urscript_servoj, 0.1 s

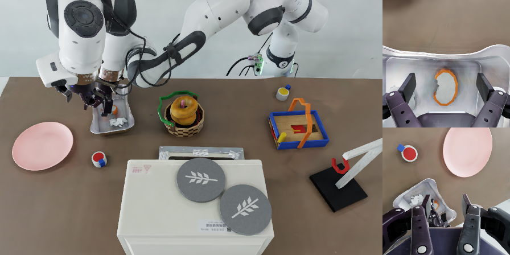R joints 19 3 -3 -101 -15 87 35, 499 -327 250, -21 -32 -92, -25 -90 36, 47. L joints -44 49 -36 -79 32 139 -8, 328 -333 27, 7 -32 -94, -96 -27 2, 88. Camera 1059 -40 887, -59 4 -80, 2 100 3
servoj([0.3256, 0.0560, -0.0518, -1.7550, -0.2565, 1.5134, 0.6096]) # right
rq_move(119) # right
servoj([-0.7604, 0.8554, -0.6260, -1.3783, 0.5631, 2.4298, -0.1361]) # left
rq_move(0) # left

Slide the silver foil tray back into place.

rq_move(117) # right
servoj([-0.7370, 0.7460, -0.6045, -1.5583, 0.5887, 2.5236, -0.2333]) # left
